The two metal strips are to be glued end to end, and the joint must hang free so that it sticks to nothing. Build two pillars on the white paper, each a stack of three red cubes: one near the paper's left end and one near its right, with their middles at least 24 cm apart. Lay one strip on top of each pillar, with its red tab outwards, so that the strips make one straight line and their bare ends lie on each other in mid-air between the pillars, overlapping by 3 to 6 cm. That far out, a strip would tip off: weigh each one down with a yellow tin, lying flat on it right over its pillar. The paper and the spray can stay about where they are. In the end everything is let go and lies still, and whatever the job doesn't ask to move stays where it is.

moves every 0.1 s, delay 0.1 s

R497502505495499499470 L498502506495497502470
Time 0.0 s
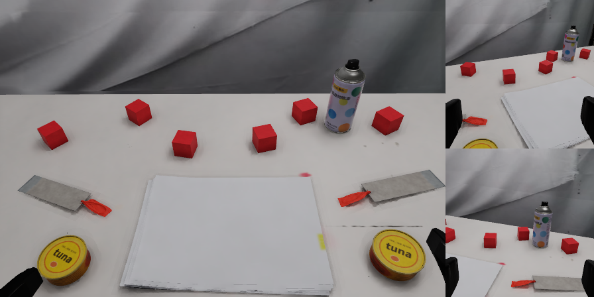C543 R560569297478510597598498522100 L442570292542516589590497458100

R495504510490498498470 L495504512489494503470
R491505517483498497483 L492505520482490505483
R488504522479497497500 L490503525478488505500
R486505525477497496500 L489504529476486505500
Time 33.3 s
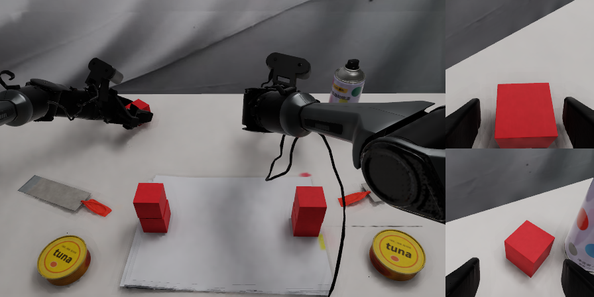C543 R535605395541555573587501451066 L447615410554558561575501433069

R507495499501503499500
R505496499
R504496500
R502497501
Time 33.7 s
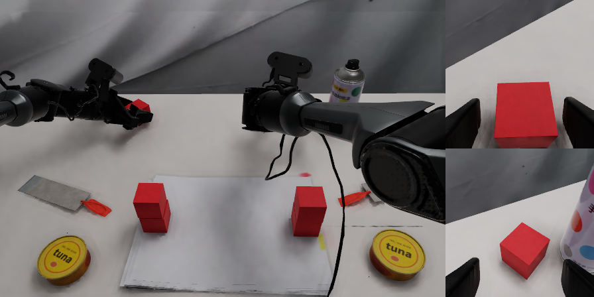C543 R536604395543554572586500449066 L447615410554558561575501433069

R501497501
R500498501
hold
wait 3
L499500500500499500460
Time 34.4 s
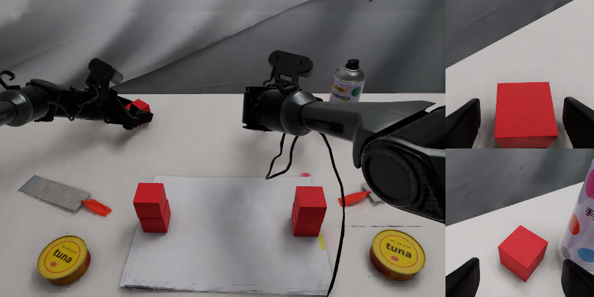C543 R536604395543554572586501448066 L447615410554558561575501433069

L499500500500499500460
L500500500500500500460
L500500499500500500461
L501500499500500500461
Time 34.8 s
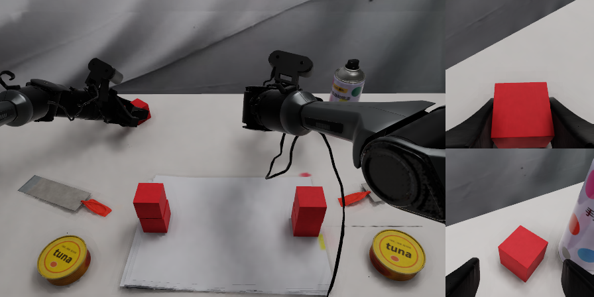C543 R536604395543554572586501448066 L446615410553558562575501434040

L501500499500500500461
R502503503 L500488496
R504507506499500500500 L500476493
R507513510498501500500 L501462484497497499490
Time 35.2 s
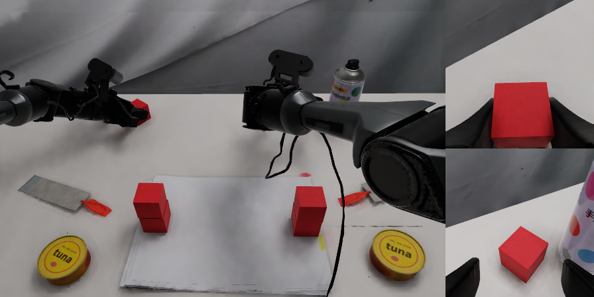C543 R536603396543553573586501448066 L446615409553558561575500434040

R509519513497501500500 L503452477496494498490
R510523513496501501500 L508458461493487497490
R510525513496501502500 L513468450491480497490
R509525513496500502500 L517478440492476498490
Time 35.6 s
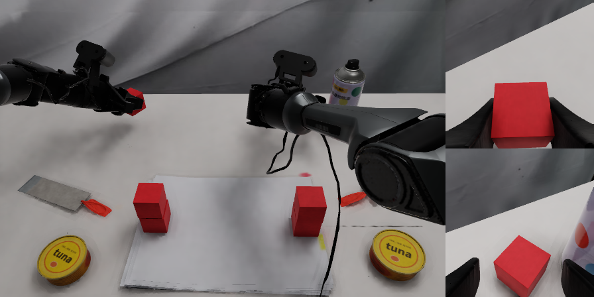C543 R540607400545554571584501446066 L448601400549561562581495441040

R508525514496500502500 L519481436493474498490
R504521512497499502500 L519480435497475499490
R502518509497499502500 L517478435500475499490
R499513504498499502500 L516478435503478500490
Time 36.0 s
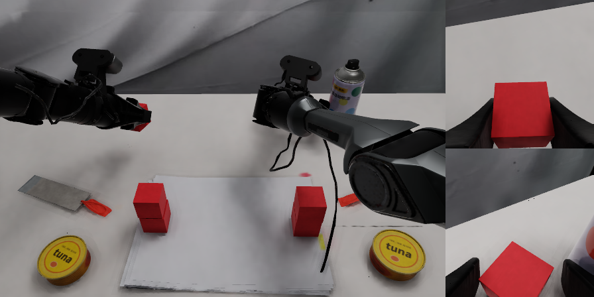C543 R544612405546556569583500445066 L455595377531566568593492465040

R497509502 L515479435505480500490
R496507500 L515479435507483500490
R496506500 L515480435508485499490
R496507500 L515488439508488501490
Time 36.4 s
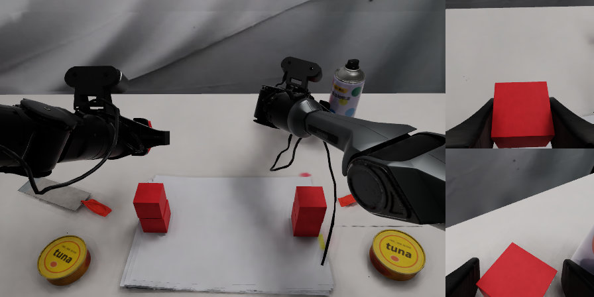C543 R544614405546556569583500444066 L462588354516563576599494484040

R496507500 L514496443507490502490
R497506500 L509504459505492503490
R498504500 L504508474503494504490
R498501501 L501504489502496503490
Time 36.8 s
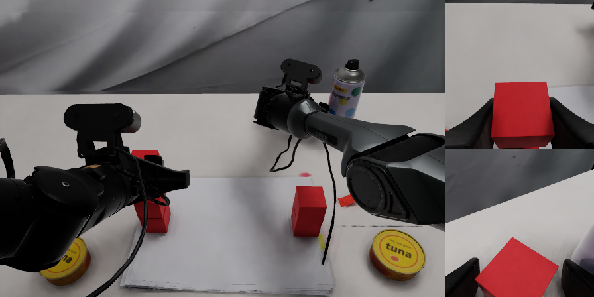C543 R544615405545557568583500444066 L468587336508558581600497492040

L498502497501497502490
L497502501
L498502501
L498502501
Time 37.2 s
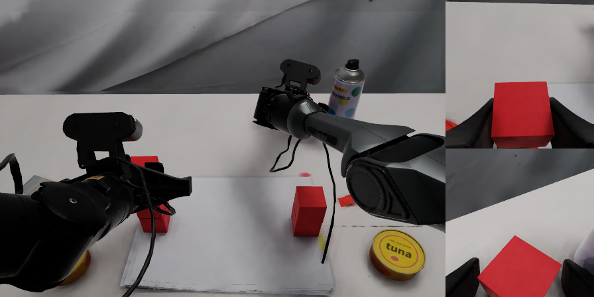C543 R543615405545558568583500445066 L468587334505558582600498495040

L499502502
L499502501
hold
hold
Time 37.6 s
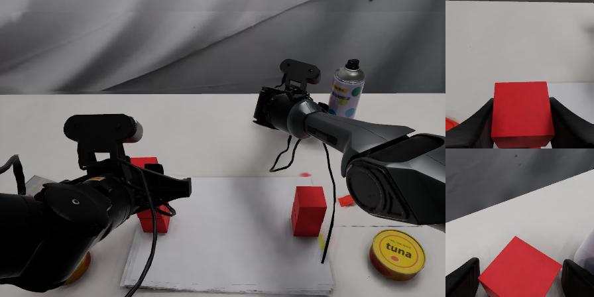C543 R543615405545558568583500445066 L468588334504558581600499496040

hold
hold
R500500499500500500460 L501502501
R500500499500500500460 L500505501
R500501500500500500460 L500510500
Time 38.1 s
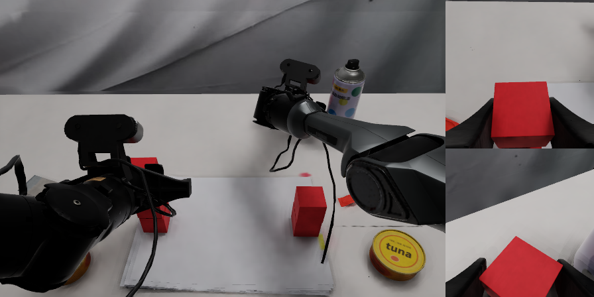C543 R543615405545558568584501445055 L468588334504558582600500496040

R501500499500500500460 L499513500500500501490
R501500499500500499460 L498513499
L499510499
L499506499
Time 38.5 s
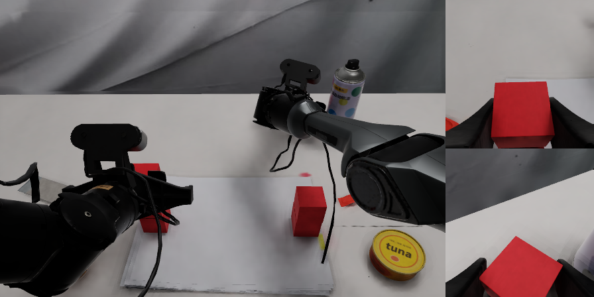C543 R543615405545558569584501445054 L468592335503558582600501496040

L499503499
L499502499
L499502499
L499502499
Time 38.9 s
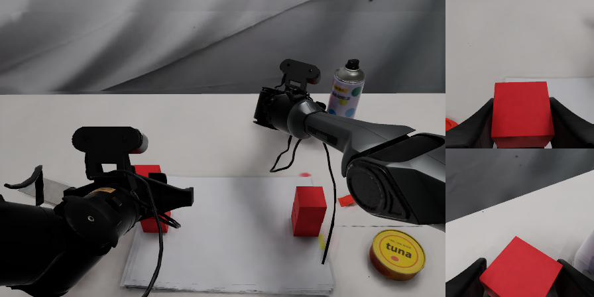C543 R543615405545557569584500445054 L468593335503557582600501496040

L499502499
L499502499
L499502499
hold
hold
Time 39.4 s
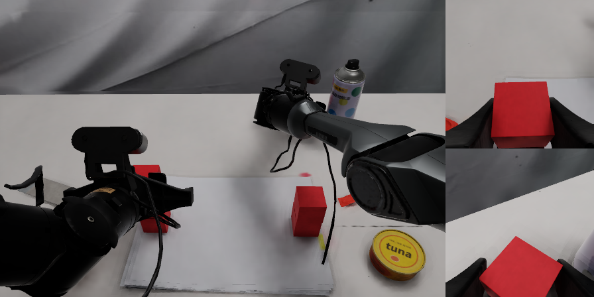C543 R543615405545557569584500445054 L468593335503557582600501496040

hold
L500501499500500500533
L500501499500500500533
L500501499500500500528
L500498501500500500508
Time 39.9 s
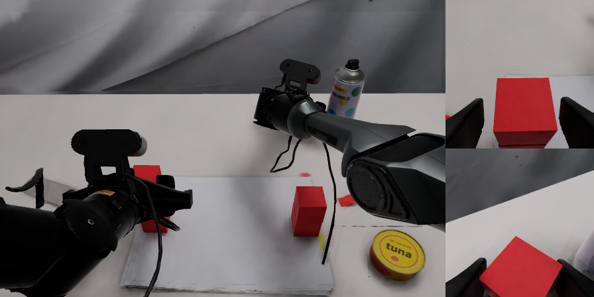C543 R543615405545557569584500445054 L467594334503558582600501496067

L501497501
L501498501
L501498501
R495495496 L501486500501500499500
R491489491 L501474498
R487480484 L497461499503503499500
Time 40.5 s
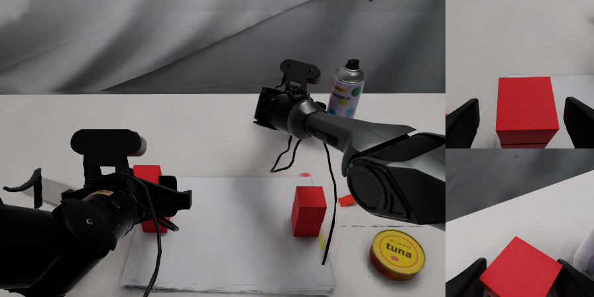C543 R543615405545557569584500445054 L467592334502558582600502496071

R480471479500500500490 L494454500503507499500
R479466473497495500490 L483464506503515505500
R481464469494490500490 L473476512502521509500
R487471468491486501490 L468491513501525514500
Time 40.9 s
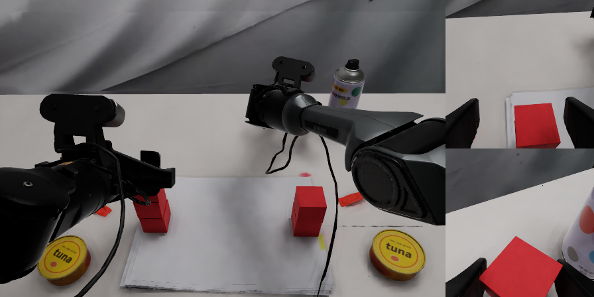C543 R539609397544559567585496448054 L463579335509555583599503488071

R489477469490482502490 L467500511499527518500
R489482470491480503490 L471506509497528520500
R490484470492479503490 L473509508495528520500
R490483468493479504490 L476510507493528519500
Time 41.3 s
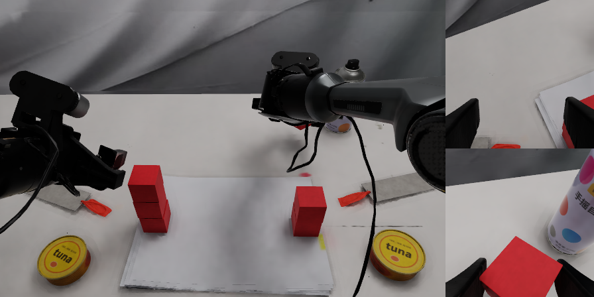C543 R536603385531568566594490466054 L451580340520559578590521461071

R492482468495479505490 L478511508492528518500
R493481466497479506490 L480515506490528518500
R492480466498479506490 L481518505489527517500
R491479464500478507490 L482519505488527515500
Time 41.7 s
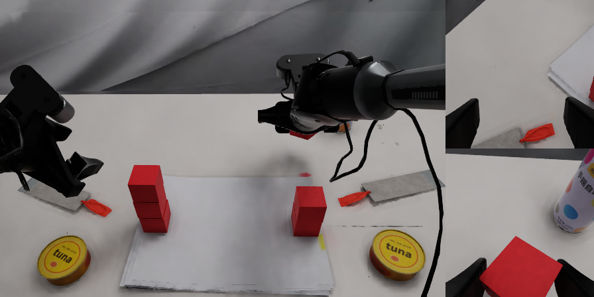C543 R535599373513574566599492490054 L443583343528570565568533435071

R490478463502478507490 L482519504488527514500
R490478462505478508490 L483520503487527514500
R490477462507479508490 L483520502487527513500
R490476461509479508490 L483521501486527513500
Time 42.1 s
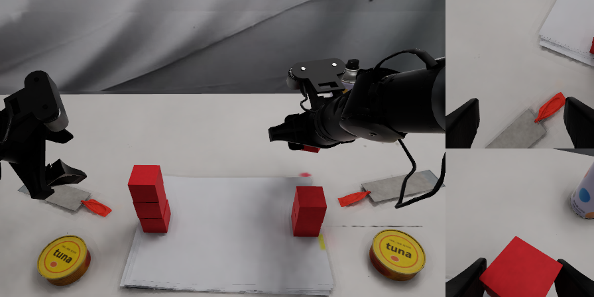C543 R533594359492575566599497515054 L437590345532583546540532414071

R490475460510480508490 L483521501486527512500
R490477460512481508490 L484520500485527512500
R489478460514481508490 L484520499485527512500
R489485463514483506490 L483520499485526512500
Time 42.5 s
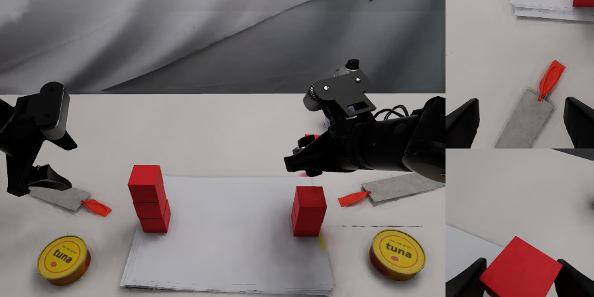C543 R532589344473568568593501537054 L431597347530592524508523403071

R489491466513484505490 L483520499485526512500
R492496478510489504490 L486516498487522510500
R494498487507493504490 L489512497489517508500
R495494497505497503490 L495506496492510504500
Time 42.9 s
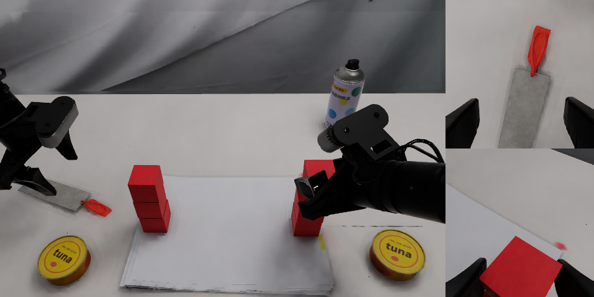C543 R530590331459561568585499552054 L426603348522598504481508402071

R496491502504499503490 L499502496495505502500
R497489505504500504490 L500500496497502500500
R497489505504500504490 L501499496
R497489505503500503490 L501499496
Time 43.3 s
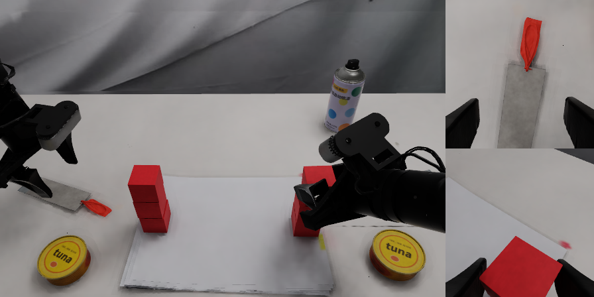C543 R529591330457560568584499554054 L425604348519598499475504403071

R497490505503501503490 L501499497
R498491504503501502490 L501499497
R498493504502500502490
R498495503
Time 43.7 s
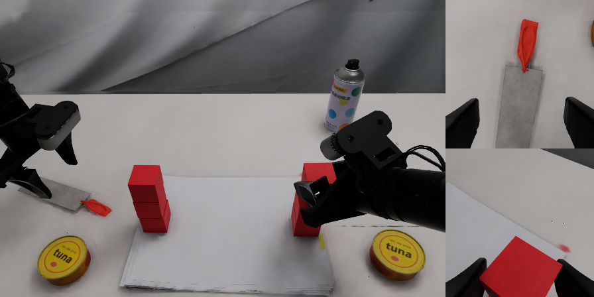C543 R529589331457558569584499554054 L425604347519598497475503403071

R498497502
R499498501
hold
hold
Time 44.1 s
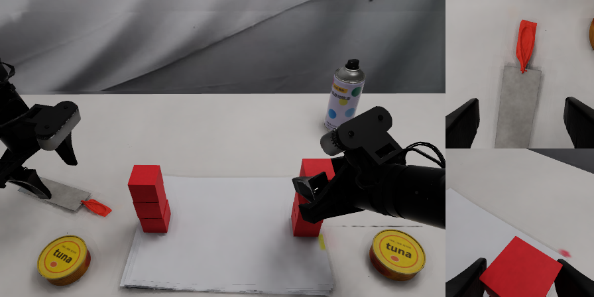C543 R529588331456557569584500554054 L425604347519598497474502403071

hold
hold
R500504500 L502510500
R500507500 L504520500499501500500
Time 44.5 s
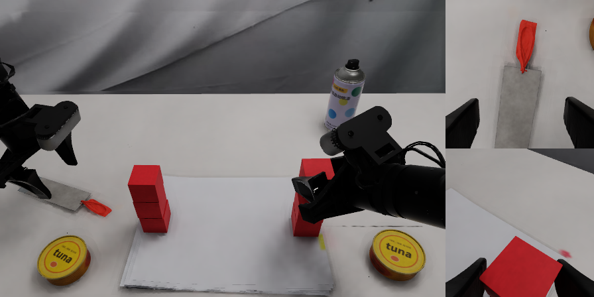C543 R528588331455557569584500554054 L425604347519598497474502403071

R500511500 L506531500
R499516499 L507539499
R500518498 L506536500
R500517497 L505529502500499499500
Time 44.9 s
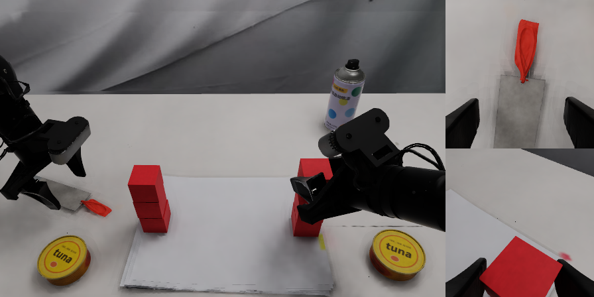C543 R528589332455556570584499554054 L427613347519598495473501404071

R500513497 L507517509499495496500
R500510497 L508508516499491493500
R500508497 L509502526499485490500
R500508496 L507498531499481487500
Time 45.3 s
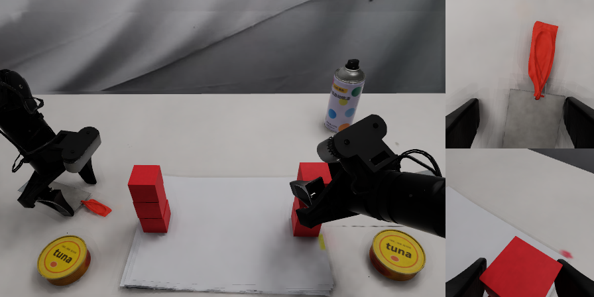C543 R528591332455556570584499554054 L429619350523597495476501403071

R500508496 L503497534499478485500
R500508496 L500497535499477485500
R501507497 L497498533499478485500
R500504498 L495498532500479485500
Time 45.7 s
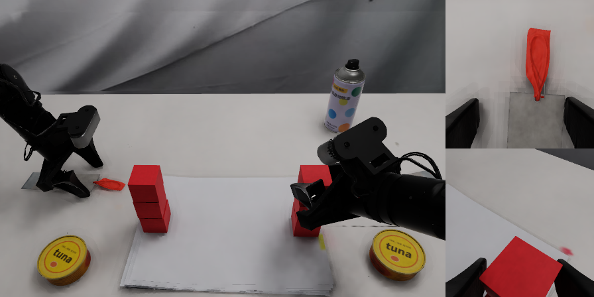C543 R529592332456556570584499554054 L431619361538593501497502400071

L492497528500481486500
L491497525500483488500
L484498511500488491500
L478499497500493493500
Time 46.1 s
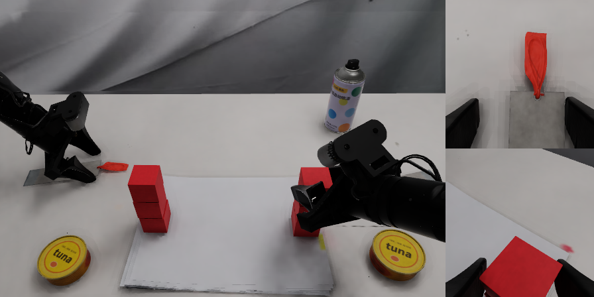C543 R529593331456557569584500554054 L429619370549587509516502401071

L474500489501496494500
L472501484500498494500
L479501487501499496500
L485503490
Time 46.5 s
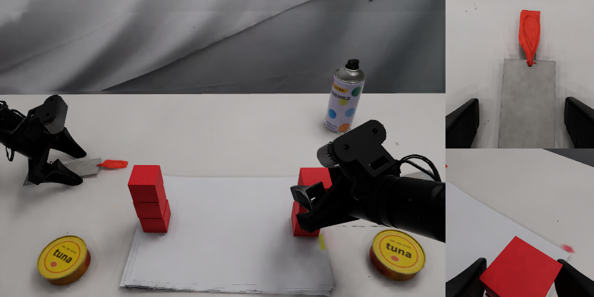C543 R528593331456557569584500554054 L421619368554583512521501402071

L492502494
L495502497
L497502497
L498502497
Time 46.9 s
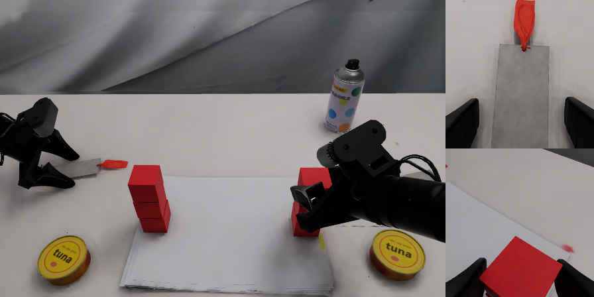C543 R528593331456557569584500554054 L419619366555582513521501402071

L498502497
L498502498
L497502499
L497502500
L498502500
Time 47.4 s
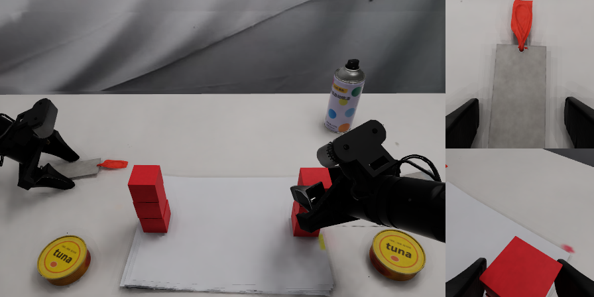C543 R528593331456557569584500554054 L419619366556582513521501402071

L498502500
L498501500
L498501500
L498501500
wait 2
R500500500500500501540 L499501500500500501460
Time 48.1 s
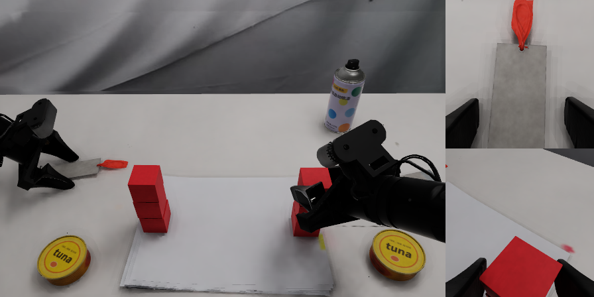C543 R528593331456557569584500554054 L419619366556582513521501402071

R500500500500500501540 L499501500500500501460
R500500500500500501538 L500501500500500500460
R501501500500500500518 L501501500499500500460
L501501500499500500460
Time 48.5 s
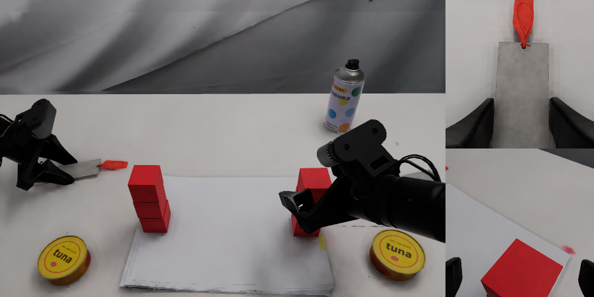C543 R528593331455556570584500554096 L419619365555582513521501402046

L501500501500500500460
L500501501
hold
R501489499
R502477498501500500500
R507468496502502500500
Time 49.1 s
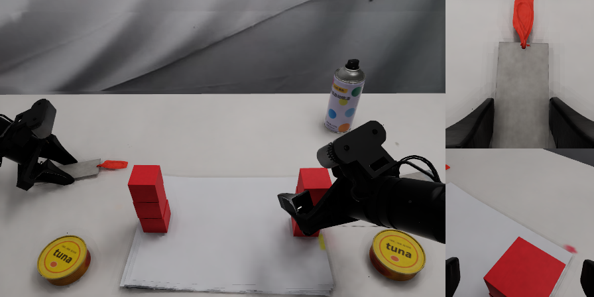C543 R528592330455557569584501555098 L419619365555582513521501402046

R511462496503503500500
R523481491500508499500
R535501486498512498500
R548523479495517497500
